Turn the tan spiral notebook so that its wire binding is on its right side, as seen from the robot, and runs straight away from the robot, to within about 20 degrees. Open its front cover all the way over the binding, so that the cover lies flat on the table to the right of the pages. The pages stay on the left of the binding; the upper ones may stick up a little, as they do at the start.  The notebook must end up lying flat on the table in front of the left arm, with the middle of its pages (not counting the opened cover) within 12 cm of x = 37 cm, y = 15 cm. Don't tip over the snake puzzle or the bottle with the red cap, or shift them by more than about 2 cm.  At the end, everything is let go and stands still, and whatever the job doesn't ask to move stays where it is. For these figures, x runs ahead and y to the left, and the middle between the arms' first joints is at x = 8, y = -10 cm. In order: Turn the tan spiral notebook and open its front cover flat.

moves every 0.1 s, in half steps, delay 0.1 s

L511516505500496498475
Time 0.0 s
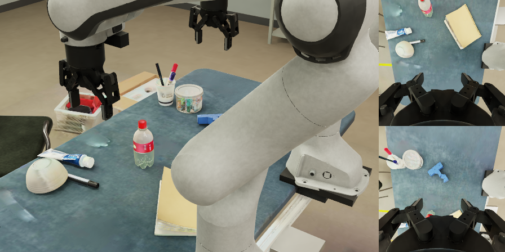C531 R517625572500600502583501445085e616541506 L448623469498600501582502442085e546541401

L525534511498490498475
L540556519499482496479
L555576527499478494488
L559582529499476494500
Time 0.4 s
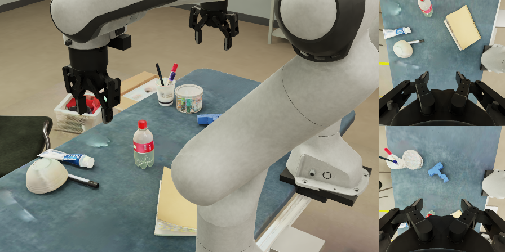C531 R517625572500600502583501445085e616541506 L450626471500600500584500446060e546541402

L561586530499476494500
L563588530499474494500
L561584528501476494500
L561584528499474492500
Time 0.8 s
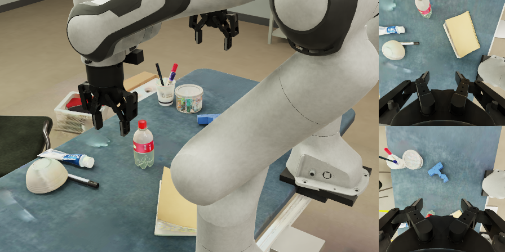C531 R517625572500600502583501445085e616541506 L458637475503600498589497455059e546540403

L561584526499474492500
L559580525499474494500
L559584527499474494500
L561586528499474494500
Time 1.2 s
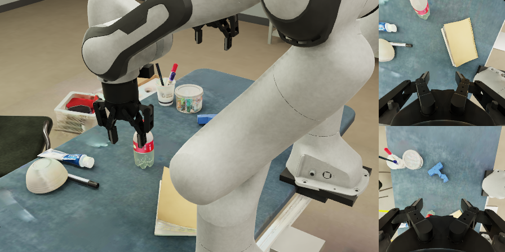C531 R517625572500600502583501445085e616541506 L466648479507600498594493465059e543539405

L559582525499474494500
L562584524499474494500
L561584526499474494500
L560582523499476494500
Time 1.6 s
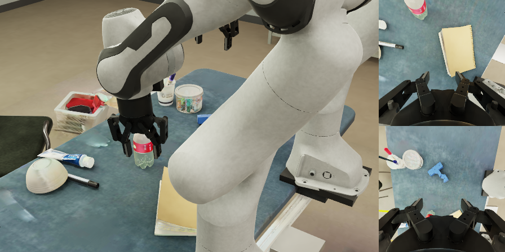C531 R517625572500600502583501445085e616541506 L474660483510600499597490478059e538537410

L560584523497476492500
L556582521497476492500
L550576518497478494500
L541562513497482496500
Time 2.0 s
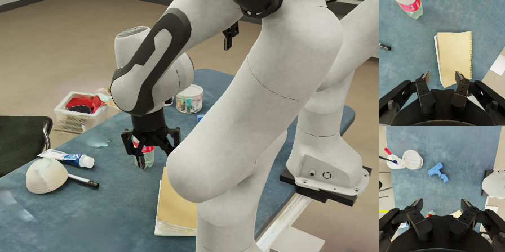C531 R517625572500600502583501445085e616541506 L481669486513599499598487486059e533535415

L533554510499486496500
L525546507498488498500
L522542505498490498500
L520538502498490498500
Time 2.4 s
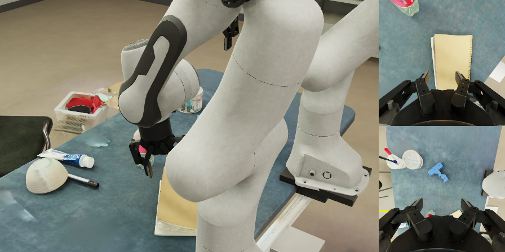C531 R517625572500600502583501445085e616541506 L484676488515599499599485492059e526533422

L520534500498492498500
L518530502500492498500
L516522500
L514522500
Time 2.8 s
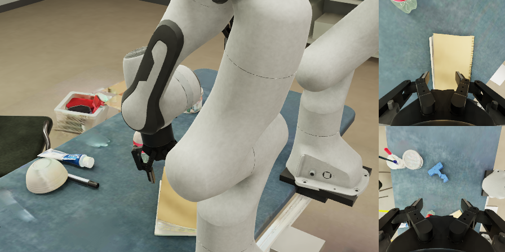C531 R517625572500600502583501445085e616541506 L486681489516599499599484495059e522533426

L512522499
L510522497
L510518497
L510514497
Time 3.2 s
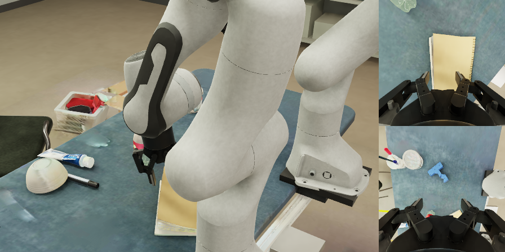C531 R517625572500600502583501445085e616541506 L486683489516599500599484496059e520533428

L510510497
L508506497
L508506499
L508506499
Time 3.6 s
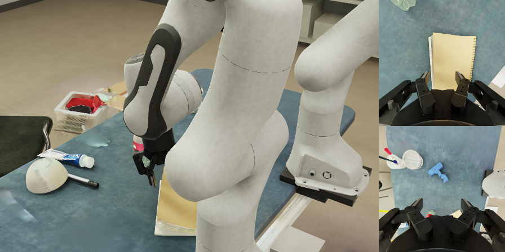C531 R517625572500600502583501445085e616541506 L486683489516599500599484496059e520533429

L508504497
L507504495
L505502495
hold
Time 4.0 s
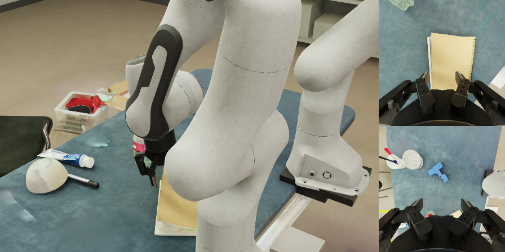C531 R517625572500600502583501445085e616541506 L488684489516599500599484496059e520533429

hold
hold
hold
L495514495
L491532491
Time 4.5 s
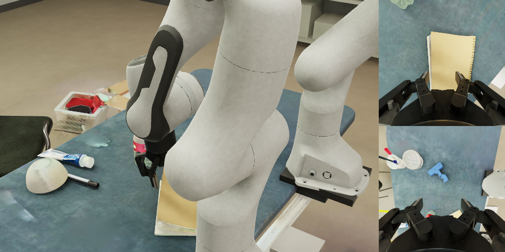C531 R517625572500600502583501445085e616541506 L488684489516599500599484497059e519533429

L495542491
L501548492
L506540497
L510528501
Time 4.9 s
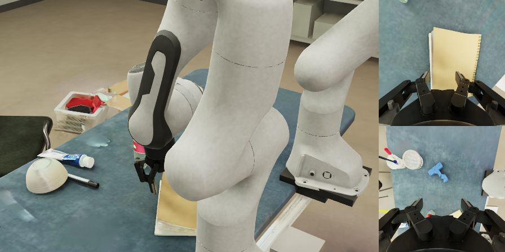C531 R517625572500600502583501445085e616541506 L487689487514599500599486499059e516533433

L514516502
L516506504
L518494504500504496500
L522484503501504492500
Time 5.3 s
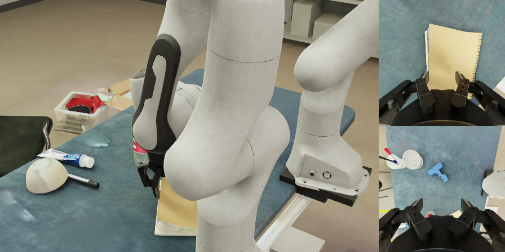C531 R517625572500600502583501445085e616541506 L489691487515599500599485499059e514534436

L528466499500504486500
L534450498501504478500
L540430501501506474500
L542416503504506470500
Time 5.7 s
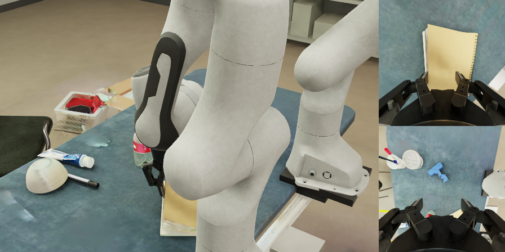C531 R517625572500600502583501445085e616541506 L494688487522597498597478500059e518533431

L542416505503506474484
L540418505505506478484
L542430503506506487471
L544438501505504491481
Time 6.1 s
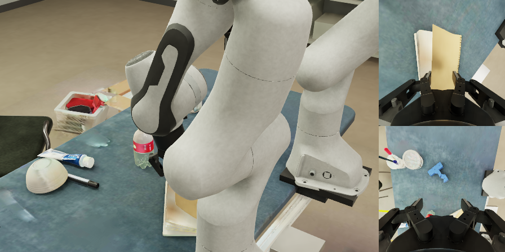C531 R517625572500600502583501445085e616541506 L500678487532595498595468500043e525533422

L538454499503504494466
L533468494500502496474
L523478491500502496483e538510468
L515486492500500496483e530508482
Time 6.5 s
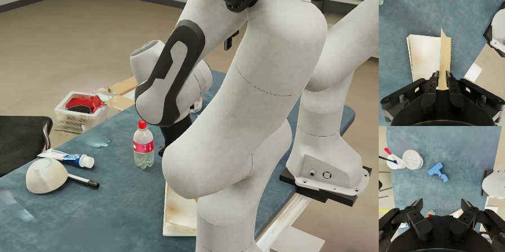C531 R517625572500600502583501445085e616541506 L504673488533594499594467498013e530534416

L505490493500500498490
L499488492500502498493
L493488491
L491490491
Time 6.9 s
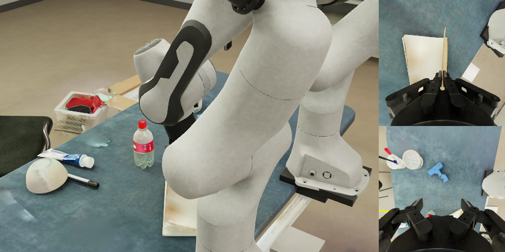C531 R517625572500600502583501445085e616541506 L506673488534594499594466498003e532534414

L493490491
L493490491
L495490491
L495490491
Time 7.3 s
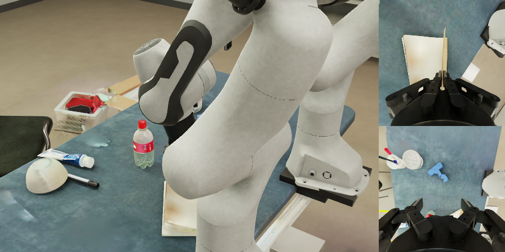C531 R517625572500600502583501445085e616541506 L506672488534594500594466498003e533535414

L495492491
L497494494
L497496496
hold
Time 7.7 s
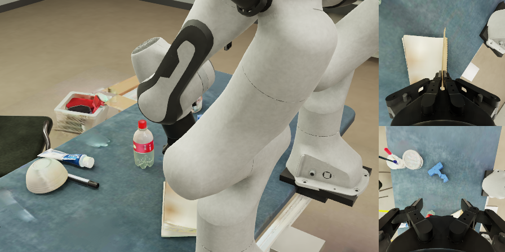C531 R517625572500600502583501445085e616541506 L505671487534594500594466498003e534535413

hold
hold
hold
hold
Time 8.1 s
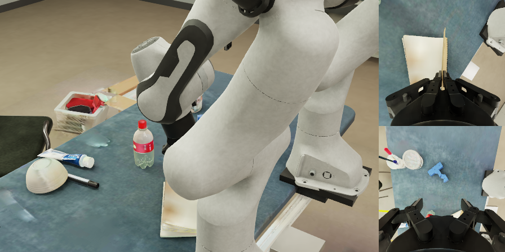C531 R517625572500600502583501445085e616541506 L505671487534594499594466497003e535535413

hold
L482494500500492502497
L464488498500484504497
L436486492499472506497
L417486490499460508497
L425490491499464506497
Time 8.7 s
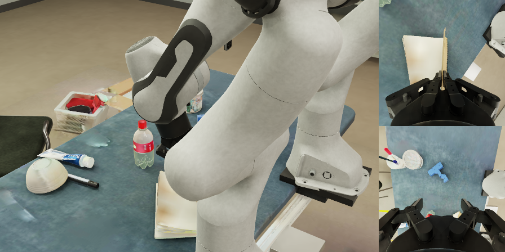C531 R517625572500600502583501445085e616541506 L500670486532595501595468502003e535535413

L421492488499458508497
L415494486497454510497
L433494492497462510497
L431494487497460512497
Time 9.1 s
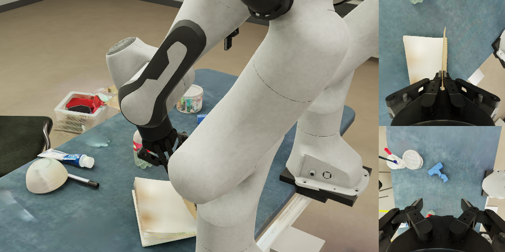C531 R517625572500600502583501445085e616541506 L488669483529595506593470519003e536535414

L427494485496456514497
L420492478494448515497
L417492472494444517497
L422492466492444519497e530508516
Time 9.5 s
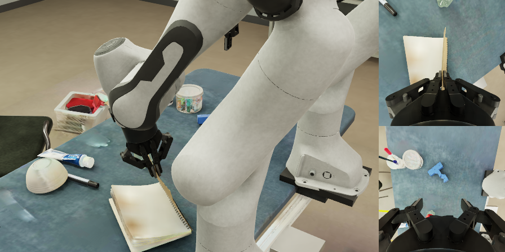C531 R517625572500600502583501445085e616541506 L478669480523597509589476538003e538536416

L428494465490444519497e536510519
L438494462485444522497
L444496461483446524497
L461498471478452528497
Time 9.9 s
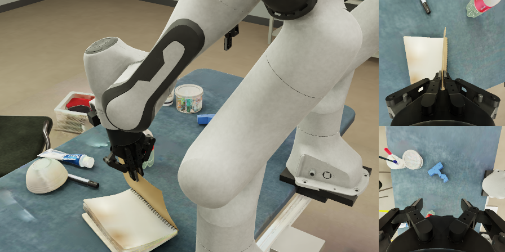C531 R517625572500600502583501445085e616541506 L468668475513599508578485560003e542537419

L476498483474460531497
L497502506469470537497
L513502526465480540497
L525506541463488542515
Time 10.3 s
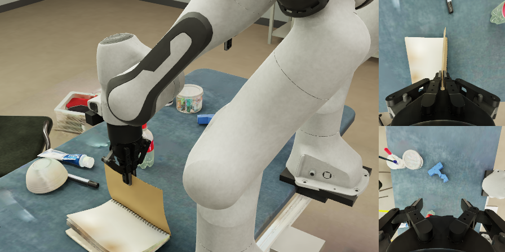C531 R517625572500600502583501445085e616541506 L466668472500600495568504573003e548539423

L530506552463492542515
L536514565467494540528
L545524576467494536519e515516574
L542524570477494525511e502510569
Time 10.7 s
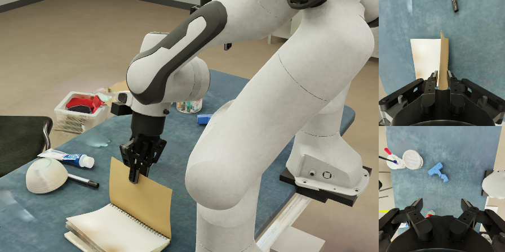C531 R517625572500600502583501445085e616541506 L470670477479594474562533571026e555543428

L546536572479494520512
L547546574482494516509
L546548572484494512506
L549560575487494510500
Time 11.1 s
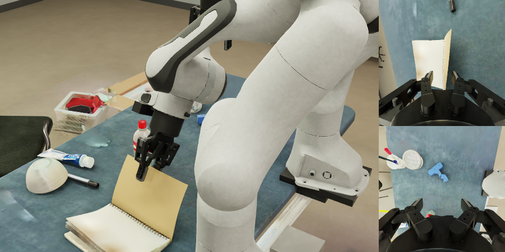C531 R517625572500600502583501445085e616541506 L475675483466585461556552564043e557546439

L549568575487496510500
L542558566491496509500
L537556559495496507500
L529550556497498510500
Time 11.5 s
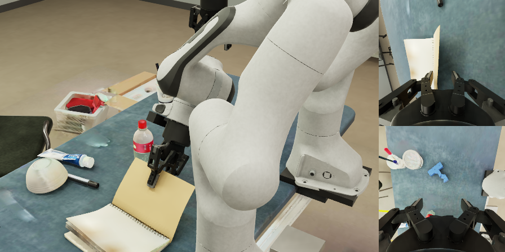C531 R517625572500600502583501445085e616541506 L480686489462579452553561559043e556550454

L527542556501498508500e530548550
L531534560503498506500
L534520565508498503500
L538510569510498501500
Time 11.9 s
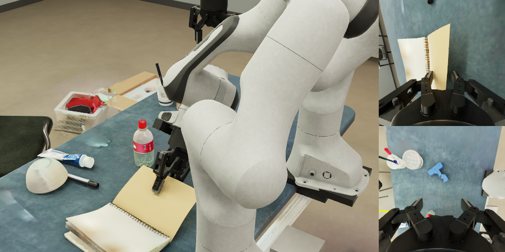C531 R517625572500600502583501445085e616541506 L482691491460577450551564557043e557555460

L544496572515496496500
L547484574519496492500
L541456561528496483515
L534430549535494476515
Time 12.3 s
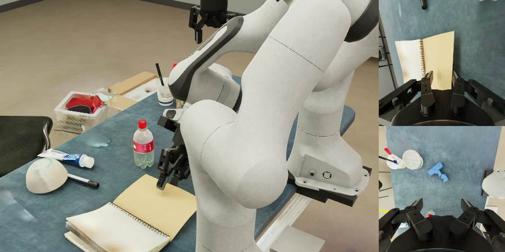C531 R517625572500600502583501445085e616541506 L484691496460578452552563558044e558555460

L527406527542496469526e421394371
L525396507543498461517e423396343
L523402491544500457527e444418332
L522406485546502455521e472446331
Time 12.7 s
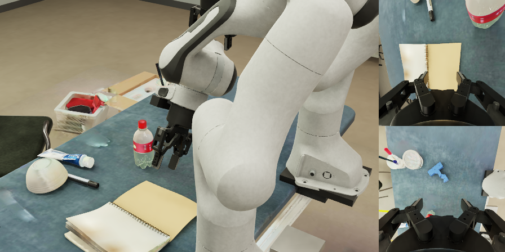C531 R517625572500600502583501445085e616541506 L483677499467587463554549568069e554546447

L525436491537504464512e489470374
L526460501527504475500e499486413
L523480507518504488500
L521492511511504495500
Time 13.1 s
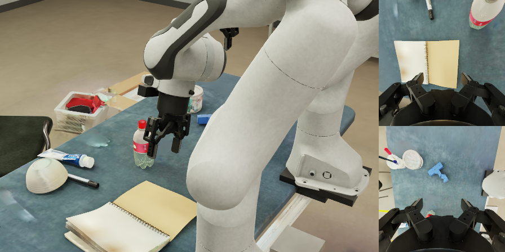C531 R517625572500600502583501445085e616541506 L483668497482595476561530574085e550540431

L519496512506502497500
L517498512506502497500
L515498512506500497500
L513498510506500497500
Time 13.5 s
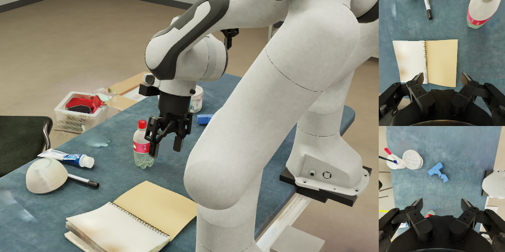C531 R517625572500600502583501445085e616541506 L485667497483596478561528574085e551540429

L507498507
L501500504
L500500502
hold
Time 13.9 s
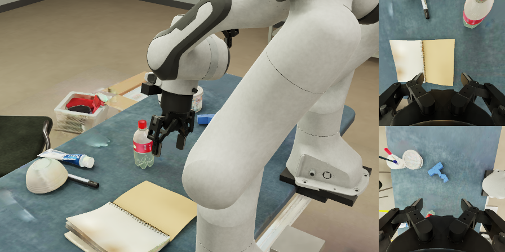C531 R517625572500600502583501445085e616541506 L486667498484597480562526574085e551541428

hold
hold
hold
hold
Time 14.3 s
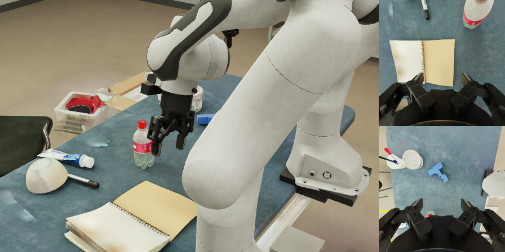C531 R517625572500600502583501445085e616541506 L486667498484597480562526574085e551541428

hold
hold
hold
hold
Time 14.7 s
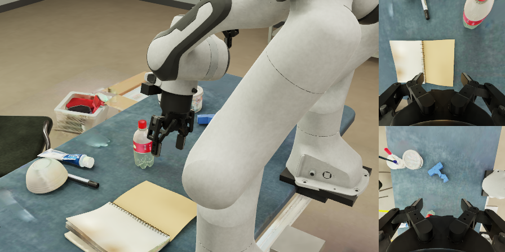C531 R517625572500600502583501445085e616541506 L486667498484597480562526574085e551541428

hold
hold
hold
hold
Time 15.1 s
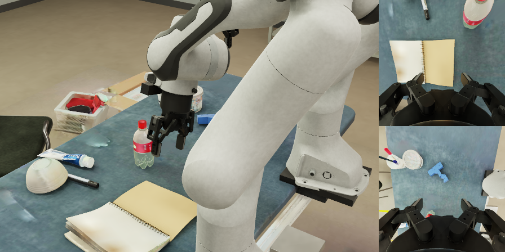C531 R517625572500600502583501445085e616541506 L486667498484597480562526574085e551541428

done
